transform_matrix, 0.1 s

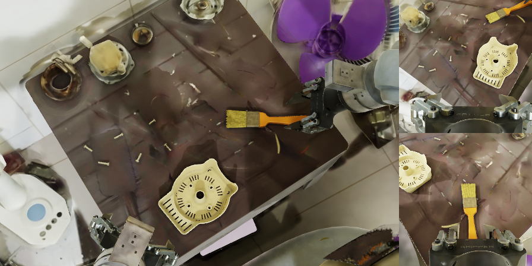R 377 -141 51, 28 40 -88, 84 -55 2, 46. L 306 206 129, 37 -26 -89, -78 -61 -15, 103. Camera 129 186 1208, 25 -13 -96, -47 -88 0
right matrix: 0.471 0.838 0.276 0.377 0.738 -0.546 0.397 -0.141 0.484 0.017 -0.875 0.051; gripper: 0.046
left matrix: 0.506 -0.780 0.369 0.306 -0.750 -0.609 -0.258 0.206 0.426 -0.147 -0.893 0.129; gripper: 0.103

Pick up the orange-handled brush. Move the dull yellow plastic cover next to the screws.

right matrix: 0.443 0.866 0.231 0.389 0.766 -0.500 0.405 -0.127 0.466 -0.002 -0.885 0.033; gripper: 0.045
left matrix: 0.458 -0.832 0.314 0.310 -0.805 -0.538 -0.251 0.195 0.378 -0.138 -0.916 0.116
